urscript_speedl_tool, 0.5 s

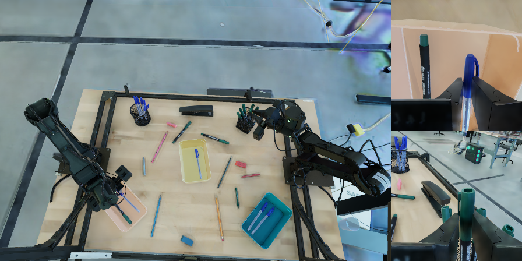R 255 877 494, -75 26 61, 59 -14 79, 10. L -305 973 170, 19 98 -7, 65 -7 76, 7. Camera 1039, 1 91 42, 100 -1 0

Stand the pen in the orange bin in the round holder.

speedl(in_tool([-0.045, -0.022, 0.014, -0.03, -0.03, -0.08]), a=5) # right
rq_move(255) # right
speedl(in_tool([-0.012, 0.004, -0.055, 0.00, 0.00, -0.05]), a=5) # left
rq_move(255) # left
